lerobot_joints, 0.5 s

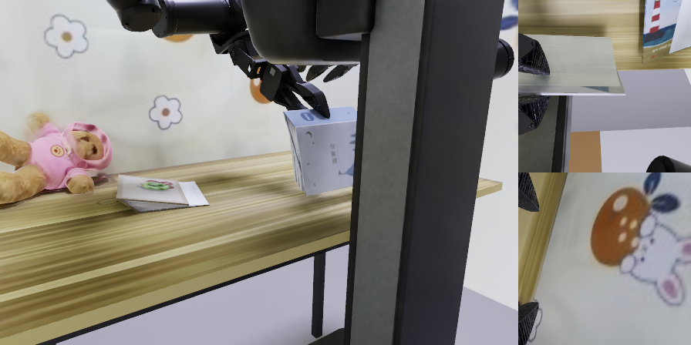R joints 18 -6 -27 -152 18 70 60, 381 -323 226, 78 25 -57, 29 -96 -3, 92. L joints -62 8 -82 -94 80 88 -33, 84 -87 158, -81 -19 -55, -57 5 82, 21. Camera -481 440 240, 81 -53 -24, -55 -83 0
{"right_j1.pos": 18.0, "right_j2.pos": -6.2, "right_j3.pos": -26.8, "right_j4.pos": -152.5, "right_j5.pos": 17.6, "right_j6.pos": 69.8, "right_j7.pos": 60.2, "right_grip.pos": 100, "left_j1.pos": -61.6, "left_j2.pos": 7.7, "left_j3.pos": -81.7, "left_j4.pos": -94.0, "left_j5.pos": 80.1, "left_j6.pos": 88.1, "left_j7.pos": -33.3, "left_grip.pos": 22}

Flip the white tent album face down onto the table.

{"right_j1.pos": 18.0, "right_j2.pos": -6.2, "right_j3.pos": -26.8, "right_j4.pos": -152.5, "right_j5.pos": 17.6, "right_j6.pos": 69.8, "right_j7.pos": 60.2, "right_grip.pos": 100, "left_j1.pos": -66.2, "left_j2.pos": 8.6, "left_j3.pos": -90.4, "left_j4.pos": -87.4, "left_j5.pos": 78.6, "left_j6.pos": 78.2, "left_j7.pos": -41.2, "left_grip.pos": 0}
